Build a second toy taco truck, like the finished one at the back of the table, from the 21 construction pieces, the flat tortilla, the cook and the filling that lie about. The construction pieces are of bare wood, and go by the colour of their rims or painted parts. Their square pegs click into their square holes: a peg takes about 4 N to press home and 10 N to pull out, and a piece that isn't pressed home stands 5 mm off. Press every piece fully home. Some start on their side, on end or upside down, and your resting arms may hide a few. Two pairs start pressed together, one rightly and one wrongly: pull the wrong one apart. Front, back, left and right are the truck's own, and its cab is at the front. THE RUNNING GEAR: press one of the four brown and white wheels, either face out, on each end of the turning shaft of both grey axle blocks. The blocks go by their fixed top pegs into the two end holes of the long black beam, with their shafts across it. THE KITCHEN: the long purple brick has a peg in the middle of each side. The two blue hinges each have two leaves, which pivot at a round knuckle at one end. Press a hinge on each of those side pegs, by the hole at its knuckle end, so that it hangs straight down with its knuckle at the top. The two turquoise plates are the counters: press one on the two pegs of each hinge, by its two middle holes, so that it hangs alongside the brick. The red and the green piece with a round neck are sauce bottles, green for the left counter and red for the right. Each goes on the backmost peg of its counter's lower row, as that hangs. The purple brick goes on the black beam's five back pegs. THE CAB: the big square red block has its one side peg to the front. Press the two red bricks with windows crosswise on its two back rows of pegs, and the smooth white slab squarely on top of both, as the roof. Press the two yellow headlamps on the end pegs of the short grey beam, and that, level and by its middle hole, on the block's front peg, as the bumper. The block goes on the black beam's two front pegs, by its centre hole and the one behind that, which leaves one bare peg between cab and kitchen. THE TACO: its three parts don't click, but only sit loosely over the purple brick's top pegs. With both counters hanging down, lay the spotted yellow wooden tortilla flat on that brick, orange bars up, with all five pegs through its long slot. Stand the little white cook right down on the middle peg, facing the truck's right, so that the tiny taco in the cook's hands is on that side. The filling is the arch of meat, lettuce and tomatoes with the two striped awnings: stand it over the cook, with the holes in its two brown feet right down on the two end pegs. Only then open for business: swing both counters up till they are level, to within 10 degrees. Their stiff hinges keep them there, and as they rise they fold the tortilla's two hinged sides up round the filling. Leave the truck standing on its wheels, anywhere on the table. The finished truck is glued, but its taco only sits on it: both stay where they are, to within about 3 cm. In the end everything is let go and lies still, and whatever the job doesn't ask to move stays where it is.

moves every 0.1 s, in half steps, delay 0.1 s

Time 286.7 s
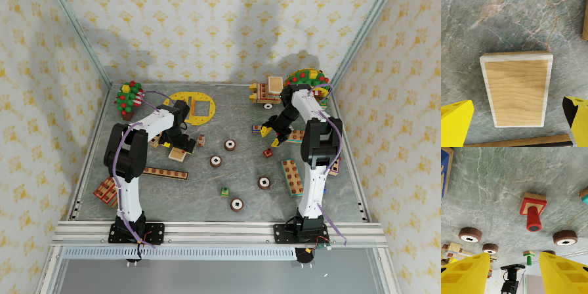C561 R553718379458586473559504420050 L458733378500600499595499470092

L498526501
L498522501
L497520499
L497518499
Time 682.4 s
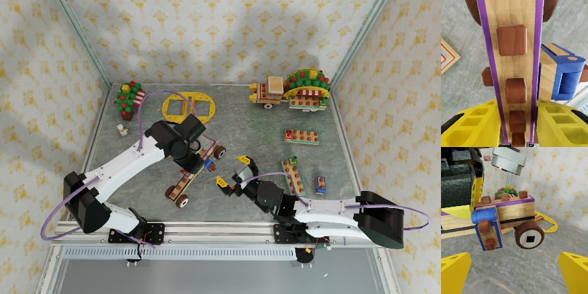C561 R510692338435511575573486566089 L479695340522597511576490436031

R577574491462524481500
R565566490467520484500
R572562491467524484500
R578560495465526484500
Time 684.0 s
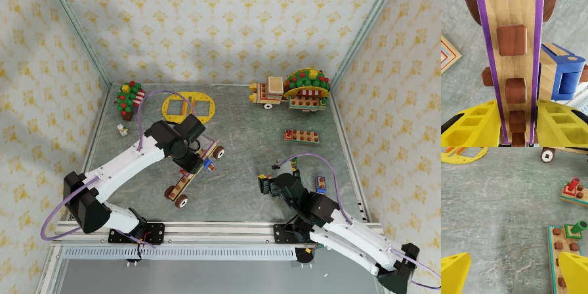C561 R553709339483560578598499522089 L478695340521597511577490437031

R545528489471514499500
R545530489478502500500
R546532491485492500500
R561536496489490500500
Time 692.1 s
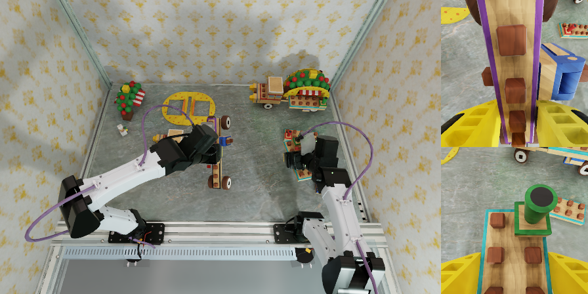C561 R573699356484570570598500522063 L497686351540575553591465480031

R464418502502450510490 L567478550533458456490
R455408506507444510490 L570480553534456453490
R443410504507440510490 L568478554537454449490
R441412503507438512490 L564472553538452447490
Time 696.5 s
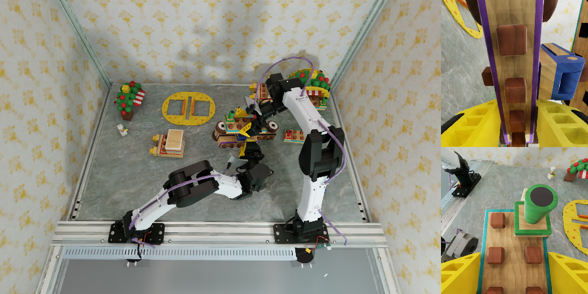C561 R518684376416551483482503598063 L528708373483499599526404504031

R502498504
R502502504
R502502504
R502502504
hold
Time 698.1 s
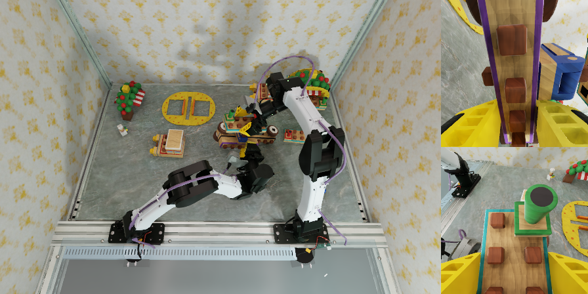C561 R518683376416551483482502598063 L529712373486503599532405507031

L503446503506496482490
L503446503506496482490
R501504502 L505446502506496482490
L503450503506496482490
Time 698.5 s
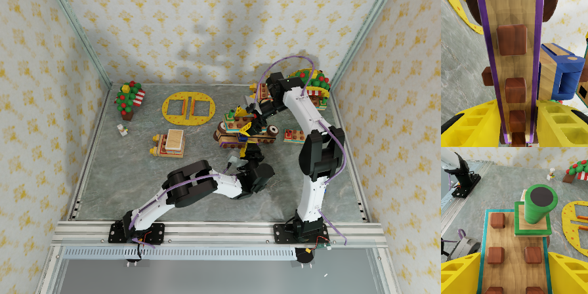C561 R518683376416551483482502598063 L530711373487503599530405507031

L501464502505496487490
L496486500502496495490
L495504498
L495508498
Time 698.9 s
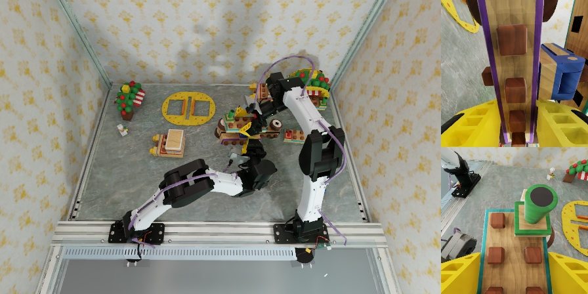C561 R518683376416551483482502598063 L531704373486502599524403505031

L496508500
L497508499
L498508501
L500508500
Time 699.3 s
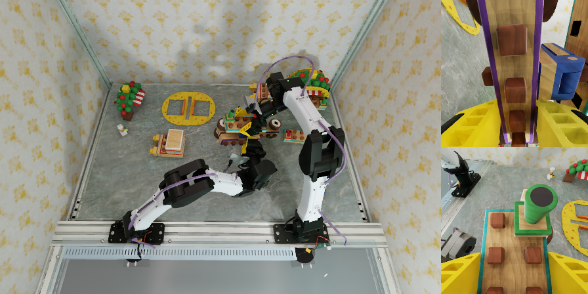C561 R518683376416551483482502598063 L530704373485502599523403505031

L500508500
L500508500
L500508500
L500508500
L499508503500500504490
L496510506
L495510504
L497510503
L497510503
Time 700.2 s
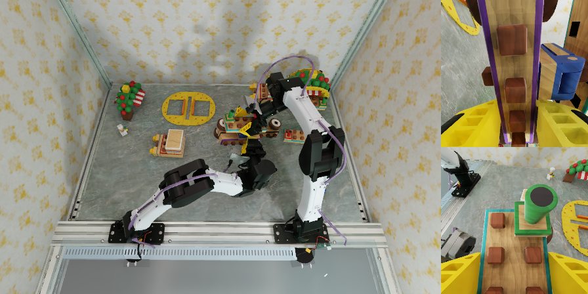C561 R518683376416551483482502598063 L530704373485501599523403505031

L497512503498500505490
L497512503498500505490
L497512503498500505490
L497512503498500505490
L497512503
L497512503
L497512503
L499512503
L498510501
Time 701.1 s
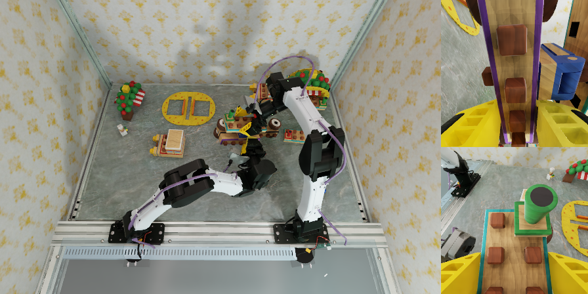C561 R518683376416551483482502598063 L530704373485502599524403505031

L500508500
L500508500
L500506500
L500506500
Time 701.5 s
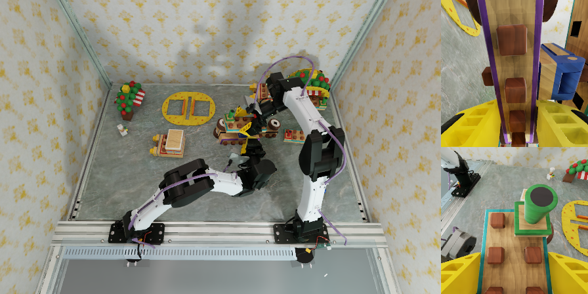C561 R518683376416551483482502598063 L530704373485502599525403506031

hold
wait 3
L507488501502500495490
L512476503502500490490
L512476503502500490490
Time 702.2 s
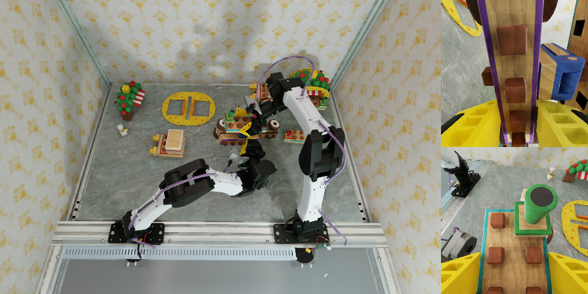C561 R518683376416551483482502598063 L530705373485502599526404506031

L512476503503500492490
R500508500498500496490 L515464505504502490490
R502516499 L519456503505502487490
R502516499498500494490 L519454503506504484490
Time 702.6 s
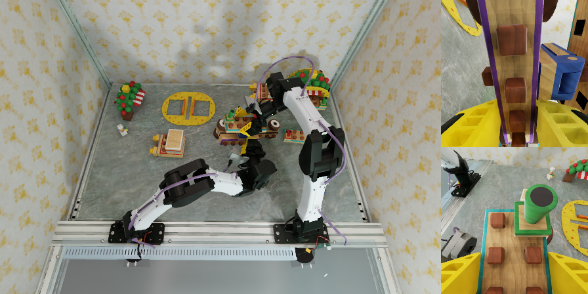C561 R518683376416552483482502598063 L530705373485502599525403506031

R502518499498500494490 L519450503506504484490
R503518501497500493490 L519446503506504484490
R502518499497500493490 L516446502508502483490
R502516499495500493490 L514446503508502483490
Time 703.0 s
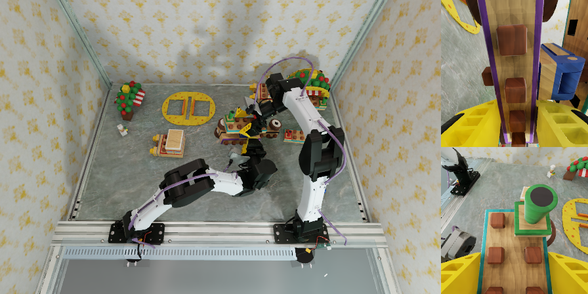C561 R519684377417553483482502598063 L531705374486502599524403506031

R501514497496500495490 L513448501506500484490
R501508497 L510458502505500485490
R499504498497500499490 L509462501505500487490
R500500500 L507468501504498490490
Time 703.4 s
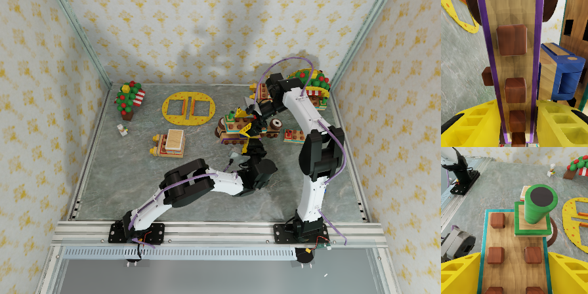C561 R519685377417553484482502598063 L531704374486502599524403505031

R499496498498500501490 L505474502504498490490
R499496498 L505472502504498490490
R499496498 L505472502504498490490
R499496498 L505472502504498490490
R499496498 L505472502504498490490
R499496498 L505472502504498490490
R499496498 L505472502504498490490
R499496498 L505474502503498492490
L505476502503500492490
L504476500503500492490
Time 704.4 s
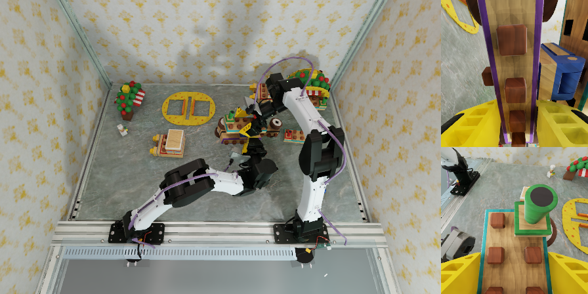C561 R518684377416552484482502598063 L531703374485502599523403505031

L506480500502502495490
L506482498502502495490
R501504497 L506484498502502495490
R501504497 L506484498
R501504497 L506486498
R501506497 L506486498
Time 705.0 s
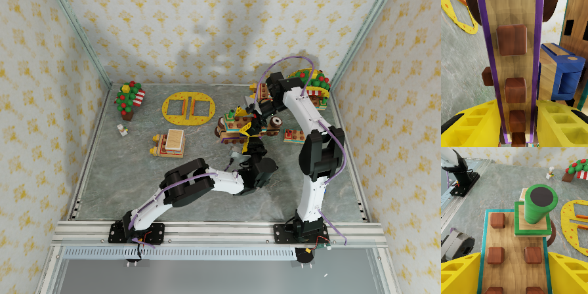C561 R518683377416552484482501598063 L531703374485501599522403505031

R501506497 L504488498
R501508497 L504490498
R501506497 L504490498
R501508497 L502490499
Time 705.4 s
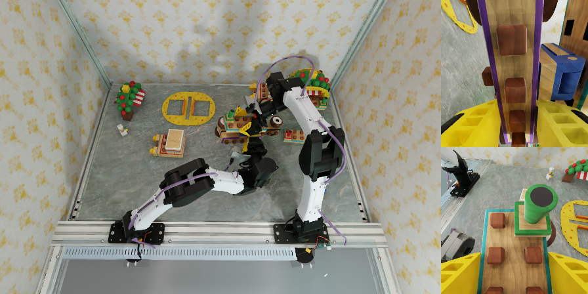C561 R518683377416552484482501598063 L531702374485501599521402504031

R501508497 L502490499
R501506497 L500490500
R501506497 L500490500
R502508499 L500492500
R501506497 L500492500
R502506499 L500492500
R501506497 L500492500
R502506499 L500492500
R502506499 L500492500
R501506497 L500492500
R501508497 L500494500
R501508497 L500494500
R502506499 L500494500
R501508497 L500494500
R501508497 L500494500
R501508497 L500494500
R502506499 L500494500
R501506497 L500494500
R502508499 L500496500
R501508497 L500496500
R501508497
R504524498495498493490 L502476499503502497490
R506540498493498488490 L506456498506506493490
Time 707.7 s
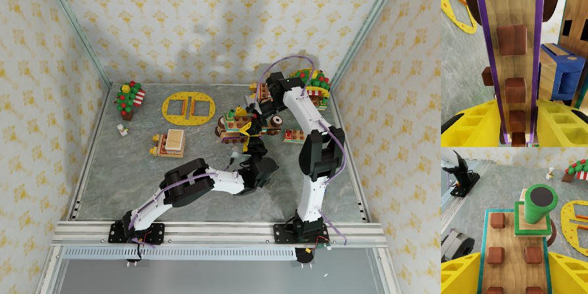C561 R518683377416552484482501598063 L531702374484501599521402504031

R508556494490498481490 L510436498507506486490
R508556494490498482490 L508442499506506484490
R507554495489498483490 L506442500506506484490
R507554495489498483490 L506444500506506484490
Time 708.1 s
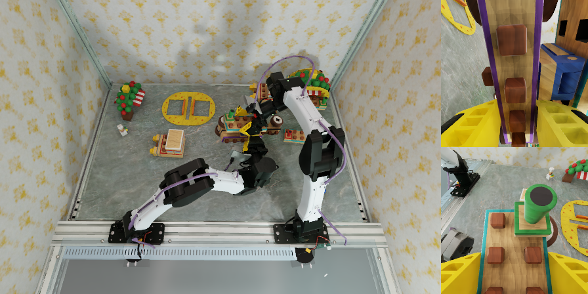C561 R518683377416552484482501598063 L531701374485500599523403504031

R507554495489498483490 L506442500506506484490
R507554495489498483490 L506442500506506484490
R507554495489498483490 L506444500506506484490
R507556495489498483490 L506446500506506484490
R507560495489498483490 L506450500506506484490
R507564495490498481490 L508454499506506482490
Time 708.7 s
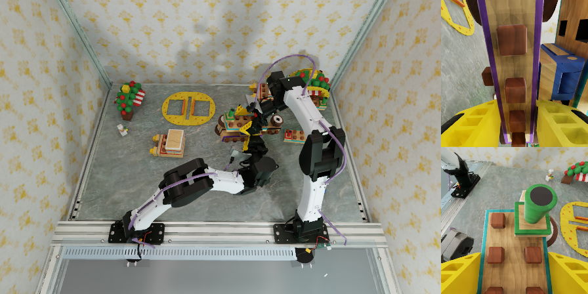C561 R519681377415551484482501598063 L531700374485500599524403504031

R507568495490498481490 L506460500506504482490
R505572496489496479490 L506464500506504482490
R505578496489496479490 L504470500506504482490
R505582496488496477490 L505474502505504485490
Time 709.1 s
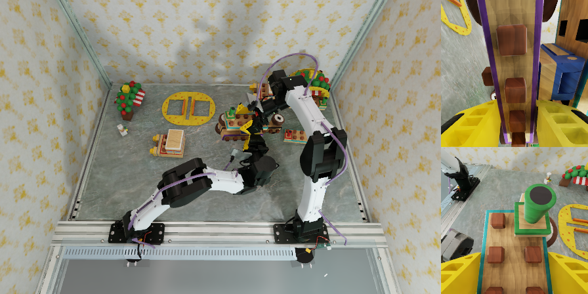C561 R519679377414549485483501599063 L532697374486500599522403503031

R506586498488496477490 L505482502505502487490
R508588499489496474490 L505486502504502490490
R508590499489496474490 L505488502502502490490
R508592499489496474490 L505490502502502490490
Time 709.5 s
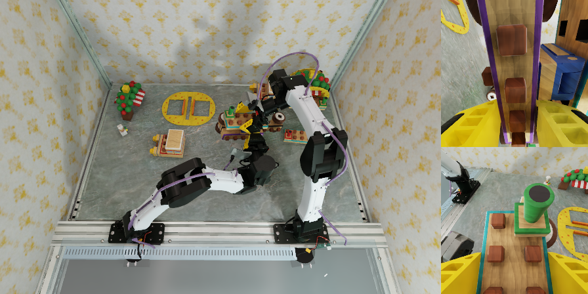C561 R518678376413548485483500599063 L532695374486499599520402502031

R508594499491496473490 L505492502503502492490
R508594499491496473490 L505492502503502492490
R508594499490496472490 L504494500501502493490
R509596501488496472490 L504494500502502495490
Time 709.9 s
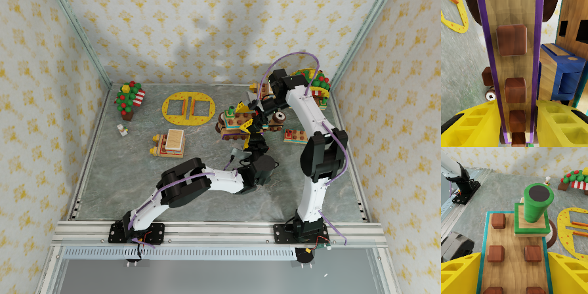C561 R518677376413547485483500599063 L532695374486499599519402502031

R509596501488496472490 L504496500
R509596501488496472490 L503496501
R509596501488496472490 L503496501
R509596501488496472490 L503496501
R509596501488496472490 L503496501
R509596501490496472490 L503496501
R509596501488496472490 L503496501
R509596501488496472490 L503498501
R509596501490496472490 L503498501
R509596501490496472490
R500500500500500500490 L500500500500500500490
hold
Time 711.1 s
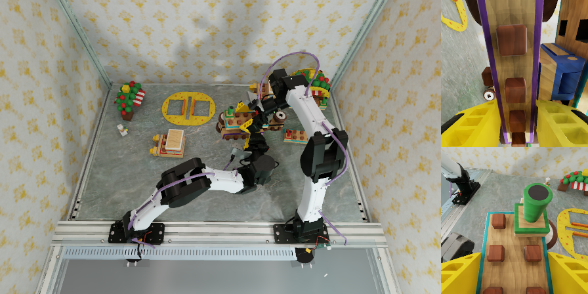C561 R518677376413547485483500599063 L532694374487499599517401501031

R499508498 L498512501
R497524499498498494490 L496526500
R497536499497496493490 L493536499497498508490
R497538499496496491490 L495538498497498508490
